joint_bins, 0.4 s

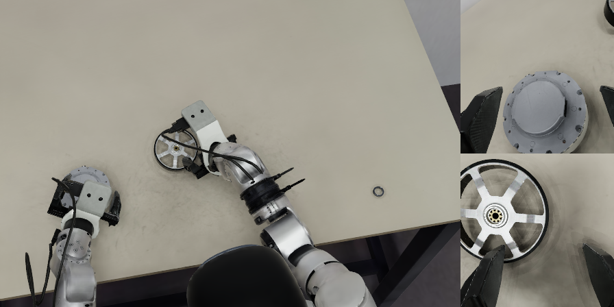R joints -56 -2 -2 39 3 62 4, 436 -74 21, 62 16 -77, 24 -97 -1, 71. L joints -26 32 -13 3 -3 31 -21, 410 143 70, 84 -35 -42, -51 -77 -39, 82. Camera -120 73 1061, 45 -17 -88, -35 -94 0

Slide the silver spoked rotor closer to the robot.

149 124 135 84 129 153 133 218 128 128 128 128 128 128 128 255
